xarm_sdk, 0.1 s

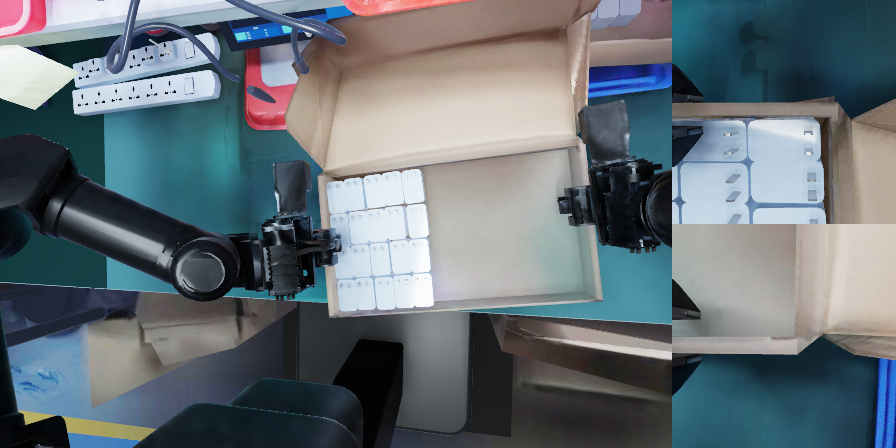R 300 -400 122, 0 0 -100, 14 -99 0, 27. L 230 3 156, 0 -1 -100, 8 -100 1, 18. Camera 300 -197 902, -5 24 -97, 0 -97 -24
right.set_servo_cartesian([300.1, -400.4, 122.0, -179.9, -0.3, 8.2])
right.set_gripper_position(213)
left.set_servo_cartesian([229.5, 2.6, 156.5, 179.1, 0.0, 4.8])
left.set_gripper_position(143)

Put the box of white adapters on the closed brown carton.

right.set_servo_cartesian([297.2, -403.7, 120.5, -179.9, -0.3, 7.8])
right.set_gripper_position(256)
left.set_servo_cartesian([231.1, 5.7, 153.5, 179.5, 0.0, 4.9])
left.set_gripper_position(197)
